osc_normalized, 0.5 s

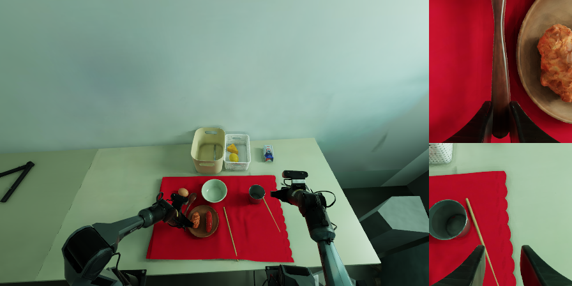R 265 -336 217, 56 -7 -83, -14 -99 0, 31. L 230 123 52, 15 -7 -99, -39 -92 0, 15. Camera -76 -53 920, 67 0 -75, -3 -100 -3

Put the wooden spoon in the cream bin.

[0.000, 0.000, 0.000, 0.000, 0.000, 0.000, 0.36, 0.071, 0.034, 0.303, 0.061, -0.107, -0.091, 1.00]
